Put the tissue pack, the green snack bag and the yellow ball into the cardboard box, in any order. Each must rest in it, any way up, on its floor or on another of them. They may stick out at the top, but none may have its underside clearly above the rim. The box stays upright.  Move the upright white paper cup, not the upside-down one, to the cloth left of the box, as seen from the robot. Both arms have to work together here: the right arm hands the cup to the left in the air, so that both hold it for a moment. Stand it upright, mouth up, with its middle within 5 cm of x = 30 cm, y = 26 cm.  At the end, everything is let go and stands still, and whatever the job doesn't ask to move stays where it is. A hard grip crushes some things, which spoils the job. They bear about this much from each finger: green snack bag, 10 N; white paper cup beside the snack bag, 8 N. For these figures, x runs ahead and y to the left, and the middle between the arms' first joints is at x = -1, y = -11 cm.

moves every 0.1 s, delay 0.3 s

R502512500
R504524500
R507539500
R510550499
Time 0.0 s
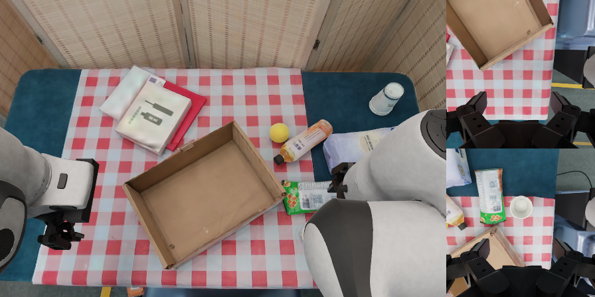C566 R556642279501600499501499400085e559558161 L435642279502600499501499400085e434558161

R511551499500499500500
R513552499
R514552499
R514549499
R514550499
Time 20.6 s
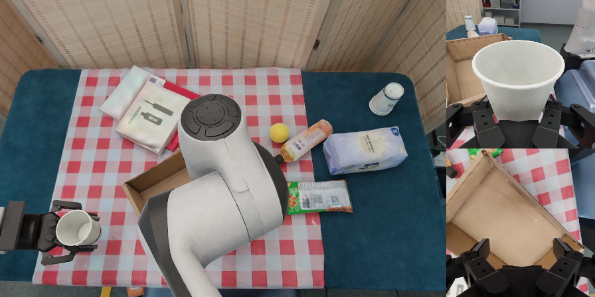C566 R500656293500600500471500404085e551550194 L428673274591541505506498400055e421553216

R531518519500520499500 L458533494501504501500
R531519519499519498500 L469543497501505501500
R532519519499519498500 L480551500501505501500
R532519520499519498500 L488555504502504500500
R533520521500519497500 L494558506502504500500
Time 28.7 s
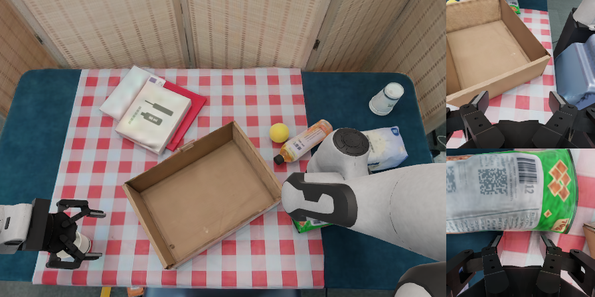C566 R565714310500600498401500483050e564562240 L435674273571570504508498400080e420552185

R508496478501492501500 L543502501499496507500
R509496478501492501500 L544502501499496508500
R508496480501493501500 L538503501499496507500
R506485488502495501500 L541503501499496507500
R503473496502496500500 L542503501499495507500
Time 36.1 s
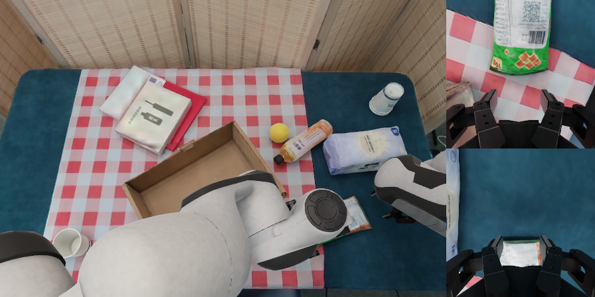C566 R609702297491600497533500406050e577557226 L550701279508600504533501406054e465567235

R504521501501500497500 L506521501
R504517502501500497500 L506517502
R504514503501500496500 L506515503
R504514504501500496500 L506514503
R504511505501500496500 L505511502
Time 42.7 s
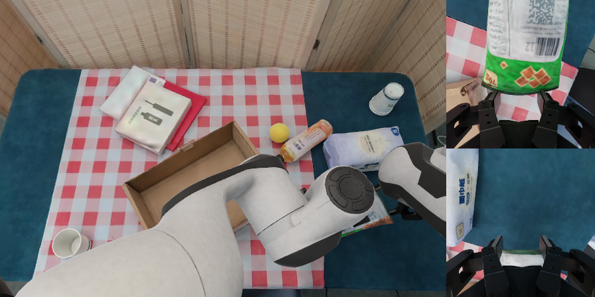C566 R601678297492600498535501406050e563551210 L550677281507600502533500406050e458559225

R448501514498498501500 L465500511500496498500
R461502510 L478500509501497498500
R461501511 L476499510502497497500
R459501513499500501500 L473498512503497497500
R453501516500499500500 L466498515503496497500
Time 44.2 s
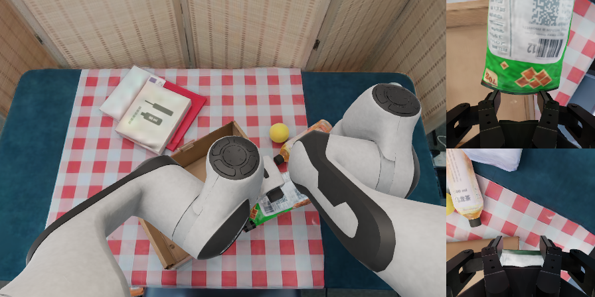C566 R559674308494600497545500410050e555551208 L509675288505600500543498410050e445551208

R457505522499498500500 L474497517503496497500
R451505524499497500500 L467497519504495497500
R460505520 L476497517504496497500
R459505521 L474497517504496497500
R458505521499498499500 L472497518504496497500
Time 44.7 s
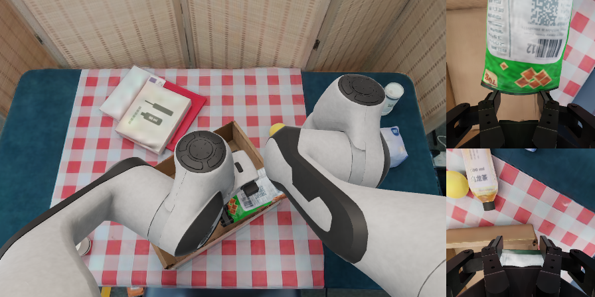C566 R546674313493600497547501412050e555551212 L497675291504600500546499411050e443551204

R453505523499497499500 L466497519504495497500
R462505520 L475498517503496497500
R460505521499497499500 L474498517503496497500
R459505522499497499500 L475498517503496497500
R453505524499497499500 L470498518503496498500
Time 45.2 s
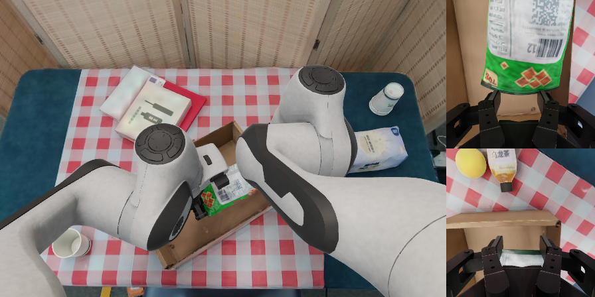C566 R530674318492600497550501414050e555553218 L482675294505600501549499413050e440550201

R462505521 L478498516503496498500
R459508521499497499500 L477501516503496498500
R457511522499497499500 L475503517504496498500
R451513524499496499500 L470505518504495499500
R455526523499497499500 L473518517504495499500
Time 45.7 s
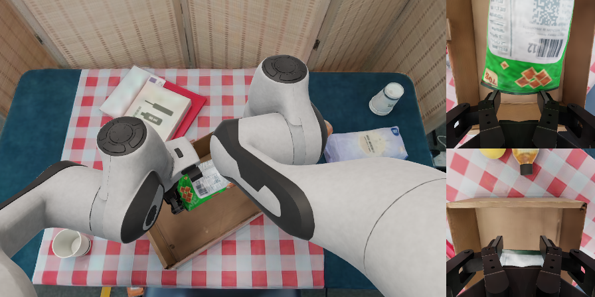C566 R517674322492600497553501415050e555555225 L470675297506600501552498415050e439550200

R462539521499497499500 L479530516503496499500
R470548519 L486540515503497499500
R479556518500498500500 L495549514502497500500
R484559518 L501553515502497500500
R487561518502498500500 L504556514502497500500
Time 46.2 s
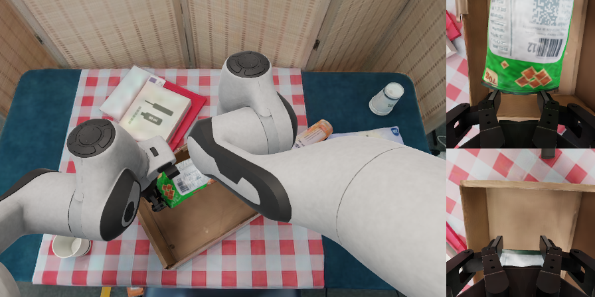C566 R506678325494600495557500418050e554559233 L460679299506600503556499417050e438550203

R489546517 L505542514
R489544517 L505541514
R489543517503499500500 L505541514502497500500
R490542516503500500500 L505539514502498500500
R490541515503500500500 L505538513
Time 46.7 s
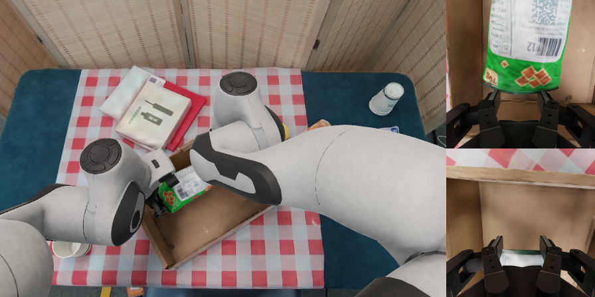C566 R504695326493599492559498419050e554566245 L458695299507600503557499418050e438552216

R491539514503500499500 L505536513
R491536515504500499500 L505532514
R492529515504500499500 L505525515
R497522517505501499500 L501518513
R501516518505502499500 L498512512501500501500
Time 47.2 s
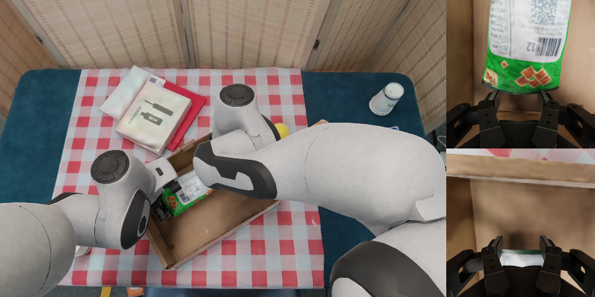C566 R503707326493599491559497419050e554571252 L458707298507600503558499419050e439556227

R504512519505502499500 L496508511
R503510519505502499500 L496507510
R505510519505502499500 L493507507501501502500
R507510520505502498500 L491507505
R510510521505502498500 L490508503500502502500
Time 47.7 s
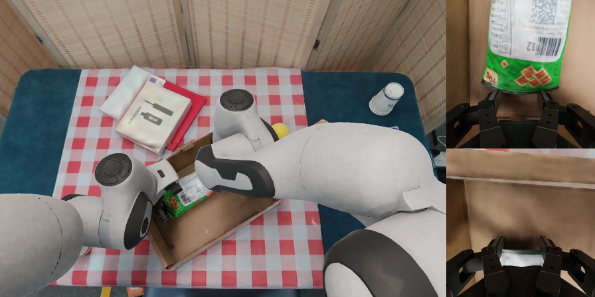C566 R504710327493599491558497419050e554573254 L458710299507600503558499419050e439558231

R512510521506503498500 L489508501
R511509521506502498500 L490508501
R509509520506502498500 L491508500
R507508520505501499500 L492508500
R506508519506501499500 L492508500
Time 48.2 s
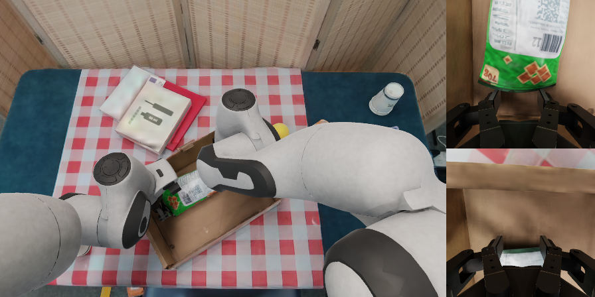C566 R505711327494599492557497418050e554573254 L457710300506600504557499418050e439558231

R506508519506501499500 L493508500
R506508519505501499500 L493508500
R505508516504501498500 L494508500
R503507512503501499500 L496507500
R499505508 L499505500
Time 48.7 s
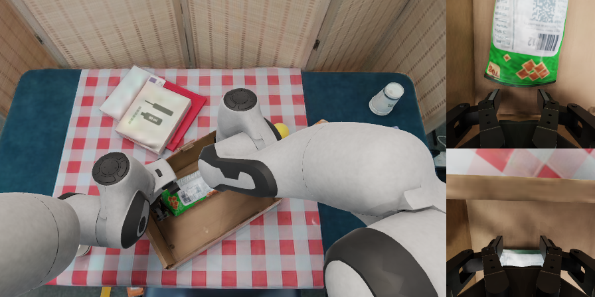C566 R506711328494600493557498418050e554574254 L456710300506600504556500417050e439558232

R498502504 L501503501
R498500502 L502500501
L502499502
L502498502
R502499499 L501498501
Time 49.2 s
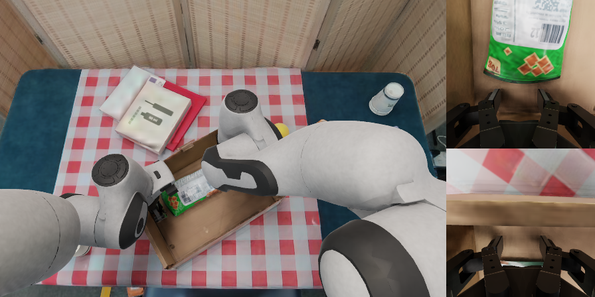C566 R507713332495600497556500417050e554575256 L454712299505600503556500417050e438558233

R502499498 L501499500
R502499498
R501499498
R501499498
R501499498
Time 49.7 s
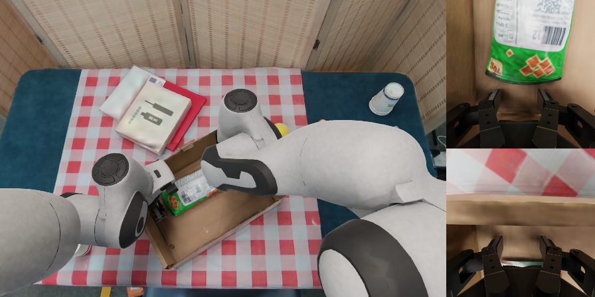C566 R507713332495600497556500417050e553576256 L454712300505600504556500417050e438559233

R501499498
R501490498 L501490499
R501480498 L501480499
R501459498 L501459499
R501441496 L500441498
R501425495 L500424497
R501417493 L499415495
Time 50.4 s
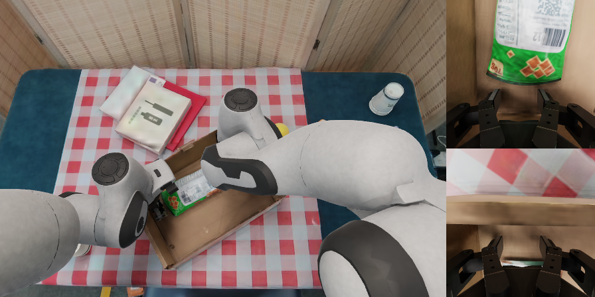C566 R507711333495600498556501417050e553573253 L455710300505600504556500417050e438557229

R510418492 L508415495
R519422492497499501500 L517419496500500499500
R532445493497500502500 L530442498500502498500
R541466495497501503500 L541465501500503497500
R546484495496502504500 L546483503499504496500
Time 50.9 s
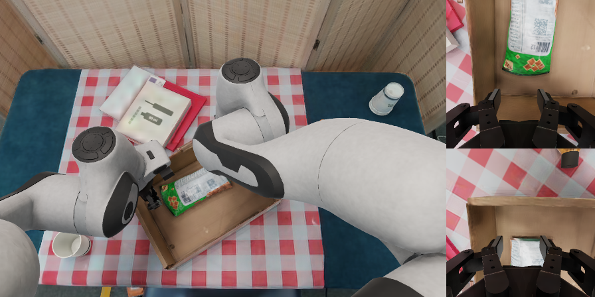C566 R508686334497600499555501417050e554565243 L455686302504600504556501417050e438551212

R533496492496501504500 L535496501497503496500
R533500492496501504500 L533500503497503496500
R533499492497501504500 L534502506497503497500
R539498493497501504500 L539502509497503497500
R531496493498500503500 L533502507497502497500
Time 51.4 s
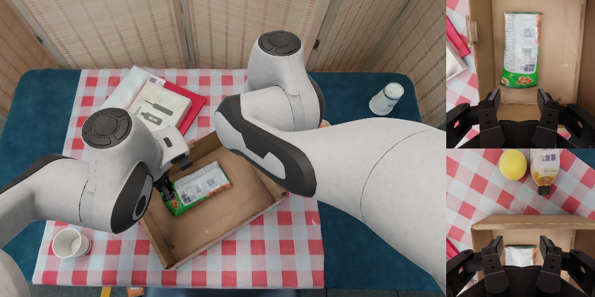C566 R524675336496600498552500415050e558559235 L469673304506600507552503414050e439550203

R533495493498501503500 L535502508498503497500
R534495493498501503500 L536502509498503497500
R539496493498501504500 L540501510498503496500
R530496493498501504500 L533501508498502497500
R532496493498501504500 L534502509498503497500
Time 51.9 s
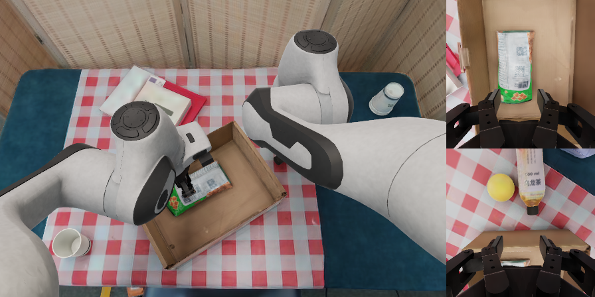C566 R538675337495600497550500413050e561559234 L480673307508599507548502412050e440551208

R533496494498501504500 L536502510498503497500
R538496494498501504500 L540501512499503497500
R529496494498501504500 L533501510499503497500
R530495495498501504500 L535501511499503497500
R532495497498501505500 L538502512499504497500
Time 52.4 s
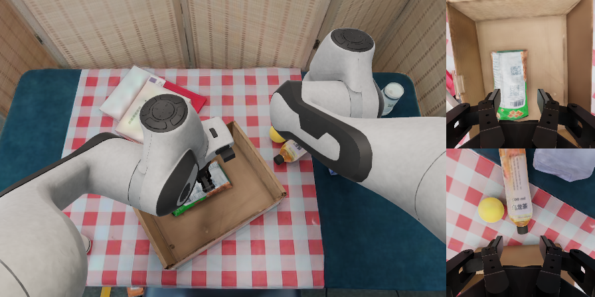C566 R552676338494600497547500412050e563559233 L491673310510599506545501411050e442552214

R537495499498501505500 L544501514499504497500
R528495499498500505500 L535502512499503498500
R529495501498501505500 L538502513500504498500
R530497502498501505500 L539502514500504498500
R535498504498501506500 L545502516500505498500
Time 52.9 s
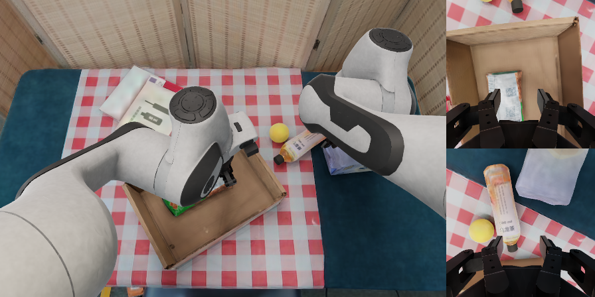C566 R567675337494600497545500410050e566559233 L504673313514599506541500409050e445554220

R527500504498500506500 L537501513500504498500
R529501505498501506500 L539502514499504498500
R531502506499501506500 L540502515499504498500
R536502507499501506500 L545502516500504498500
R527501507499500506500 L536501513499503499500
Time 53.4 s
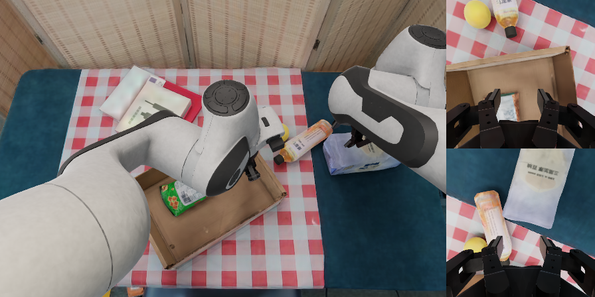C566 R583674337493600496542499409050e570560234 L519673317516598506537500407050e449558228

R529501507499501506500 L536501512499504499500
R531501508499501506500 L536501513499504499500
R536501508499501506500 L539500514499504499500
R527501508499501506500 L531500511498503499500
R529501508499501507500 L533500511498504499500
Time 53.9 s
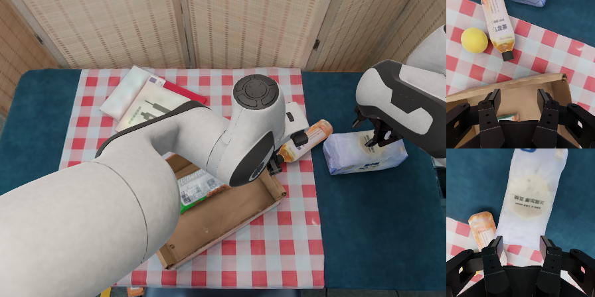C566 R597675338492600496539499408050e575562236 L533674322519598507533501406050e454562235

R531502509499501507500 L535500512499504499500
R537501510499501507500 L540499513499505499500
R528501509499500506500 L533499510499504499500
R530502510500500506500 L535499511499504499500
R531502510500501506500 L536499512499504499500
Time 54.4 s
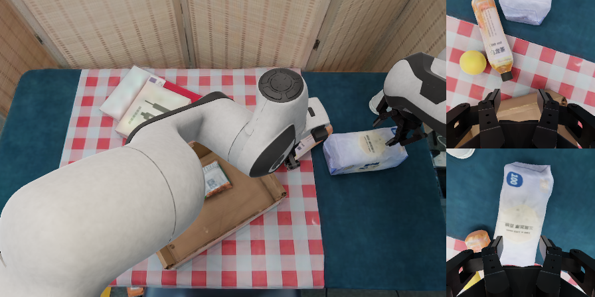C566 R609675339491599495536498407050e579564238 L543675325520598507529501404050e458567240

R537501510500501507500 L540499514499504499500
R528501509500500506500 L533498512499503499500
R531501510500501507500 L535499513499504499500
R532502511500501507500 L537499514499504499500
R534502512500501507500 L539499514499505498500
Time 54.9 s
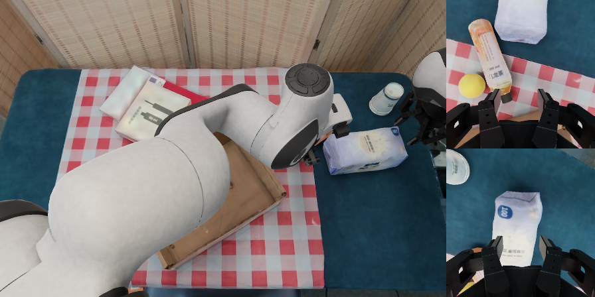C566 R626675340490599494533498406050e585569242 L557675328523597507525501403050e464573246

R529502512501501506500 L534498513499504498500
R522509511501500506500 L529505511499503499500
R514513510501499506500 L522509509499503499500
R508516509501499506500 L518512508
R506515509501499506500 L515511507
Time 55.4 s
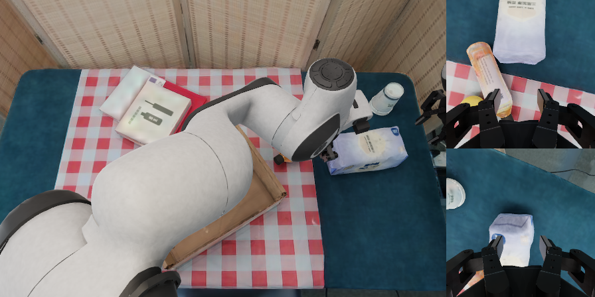C566 R639676341489599494530497405050e590574245 L568676331525597506521501402050e469581250

R505512508502499506500 L514508507
R504509508502499505500 L512504507
R504507508502499505500 L511502506
R503507508502499505500 L510502506
R503507508502499505500 L510502505500502500500
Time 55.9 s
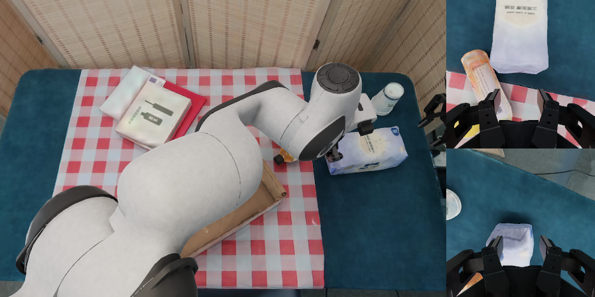C566 R642682341488599493529497404050e593578248 L572682333525597505520500402050e472586253

R503507507502499505500 L509501505
R501504507502498505500 L507499504
R500502507503498505500 L505497504
R499500507503498505500 L504495504
R498499506503499505500 L503494504
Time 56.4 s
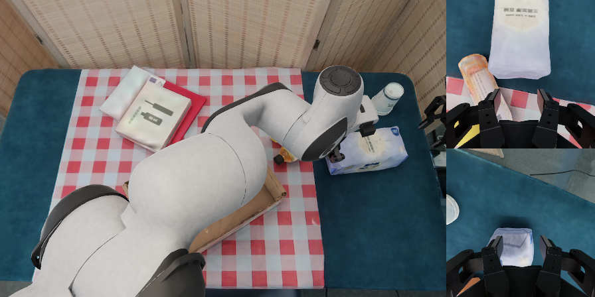C566 R644684342487599492529496404050e595580249 L574685333525597505520500402050e474589254

R498499506502499505500 L503494503
R497500506502499505500 L502495503
R498500505502499504500 L502497502
R498500503
hold
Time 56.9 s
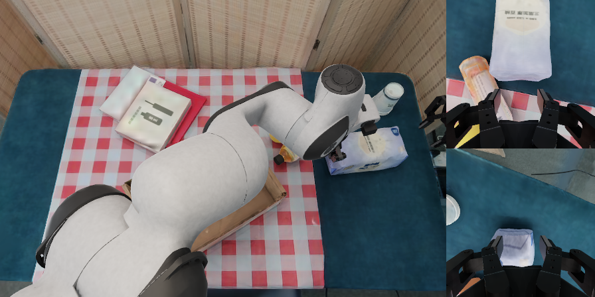C566 R644685342486599493530498405050e595581249 L575684334525597505520500402050e474590255

hold
hold
hold
hold
hold
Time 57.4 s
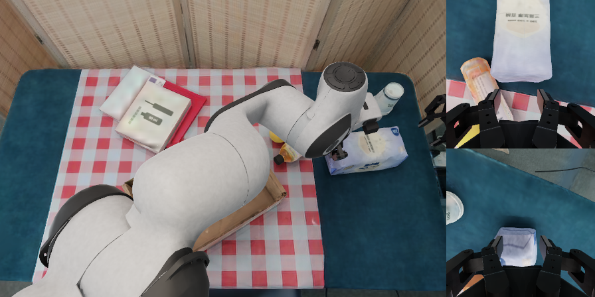C566 R644685343483598495530500405050e596582250 L576684335525597505519500402050e475591255

hold
hold
R500508501499500500490 L500508494500500500482
R499516504499500500490 L501516490500499500482
R499530504500500499493 L501527490500499500486
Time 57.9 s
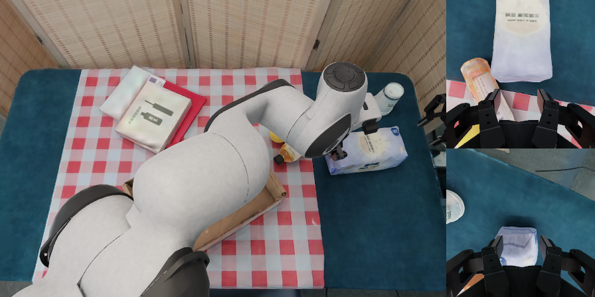C566 R644685344483598495531500405050e596583250 L576684335525597505518500402050e475591255

R500542504 L500536493500499499495
R502544505 L500536497
R503547504 L500538499
R503548504 L500538501
R503540504 L501534500
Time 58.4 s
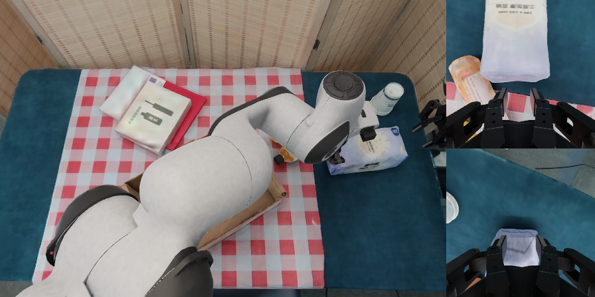C566 R643694343481598494530500405040e598586252 L576692332524597503518499402032e476594256

R503533504501499497500 L501529500
R503520504501499497500 L502518501
R504510505501499497500 L502509502
R501503506502499497500 L506502503
R496500505502499496500 L510499504503499499500
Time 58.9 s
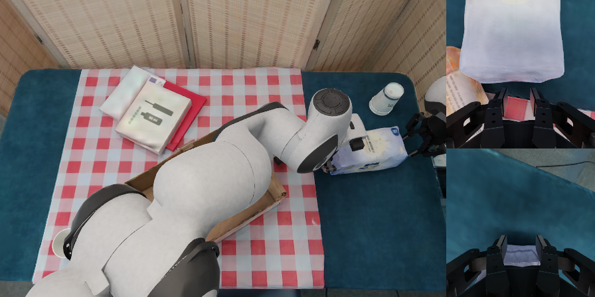C566 R642708343480598493530499405040e600592255 L575705332524597503518498402032e477599258

R492500504502499496500 L514499504
R488501502502499497500 L516500504
R486501500501499497500 L516501504
R485500497501500497500 L515502505
R489498496501500496500 L511502505
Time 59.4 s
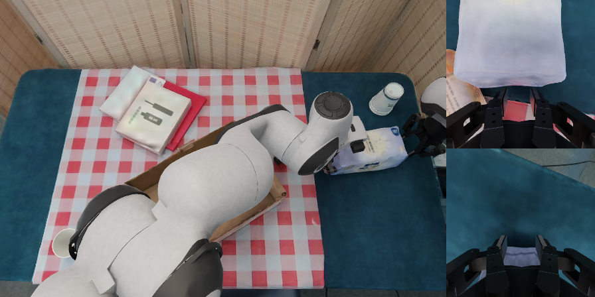C566 R641709344481598494530500405040e600593255 L577704332525597504517499402032e478600258

R490498495501500497500 L509502504
R490492495 L508496503500497498500
R490487495 L508491503500497498500
R490475495 L508479502500497498500
R490465495 L508468502500497498500
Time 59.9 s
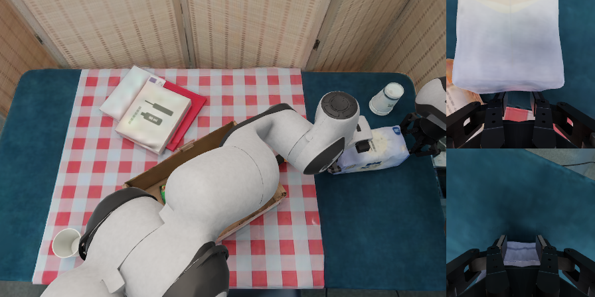C566 R640709345481598495531501405040e599592255 L580705332524597504516500401032e480603258

R489457493 L507458500500497498500
R488452491 L506451498500497499500
R487464490 L505461496499497499500
R487478489 L504473495499497498500
R486491489497501500500 L504486495499497498500
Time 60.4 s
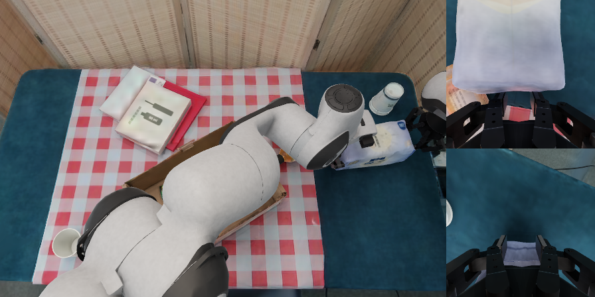C566 R641699346483598497532502405040e598588254 L580697334524597505516501401032e480601257

R486498489497501500500 L504494495499497498500
R486500490497501500500 L504496495499497498500
R488499491 L505495496499497497500
R489497494 L506494496499497497500
R490497495 L507494496499497497500
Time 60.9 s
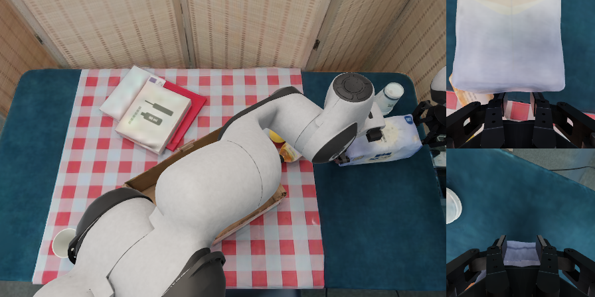C566 R640695345483598496531501405040e596585252 L580691334523597505516501401032e479598256

R491497496 L507493496499497497500
R491498496 L508493496500497497500
R491498496 L508493496500497497500
R491498496 L508493496500497497500
R491498496 L508493496500497497500
R491498496 L508493496500497497500
R491498496 L508493496500497497500
R491498496 L508493496500497497500
R491498496 L508493496500497497500
R491498496 L508493496500497497500
R491483496 L508478496500497497500
R491468496 L508462496500497497500
R487447495 L504441494500498497500
R482431494 L500425492500498497500
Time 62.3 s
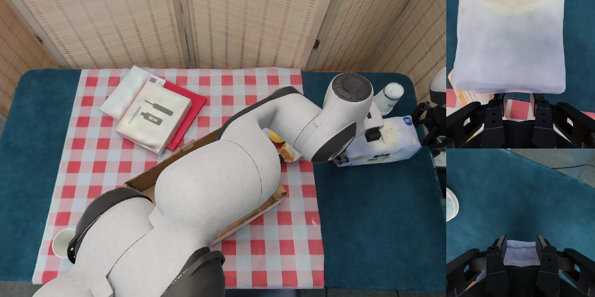C566 R639694344483598496530501405040e596583251 L580692334523597504517501401032e479597256

R469440490498498500500 L487433486500496497500
R456455488498496500500 L476449480499494496500
R446474484498495501500 L466467474499492496500
R453490484497496502500 L473483476499493497500
R453498483498496502500 L472491475500493496500
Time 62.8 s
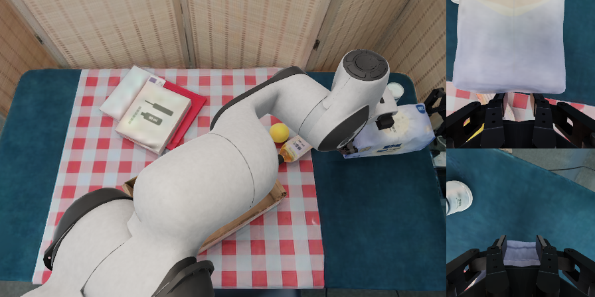C566 R637674344485599496532501405040e591576246 L577672333523597506517502402032e475588252

R452500482498496501500 L472495473501493495500
R448501482499496501500 L468496472501493495500
R455500485500497501500 L475495477501493495500
R452498485500496500500 L472494476502493495500
R450498485501496500500 L470493475502493495500
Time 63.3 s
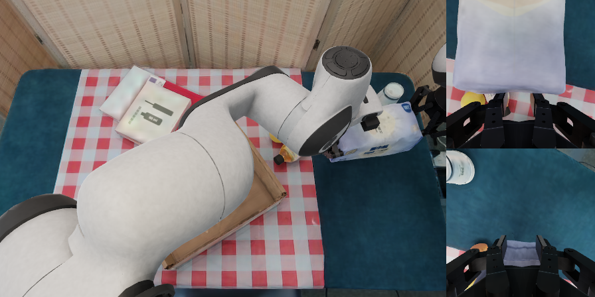C566 R622672340484598493537499407040e585569242 L563669327521598504522500402032e466575246

R445498483501496500500 L466494473502493495500
R453498486501497500500 L473494478502494495500
R451498485501497501500 L472493478503494495500
R450498485501497501500 L470493478503494495500
R445499483501496501500 L466494476503494494500
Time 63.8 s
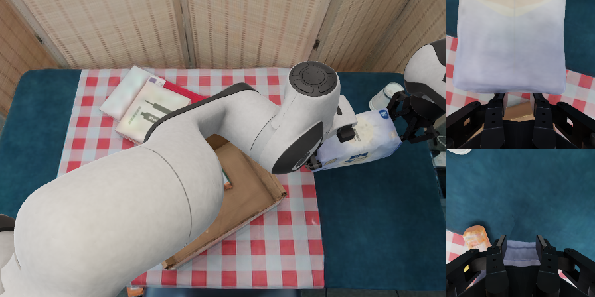C566 R608672337485598491542498409040e579564238 L549669320520598505528499404032e459566238

R453499486501497501500 L474494481503495495500
R451499486502497501500 L471494481504495495500
R449499485502497501500 L470493480504495495500
R445499484501496501500 L466494478504495495500
R453499486 L474494483504496495500
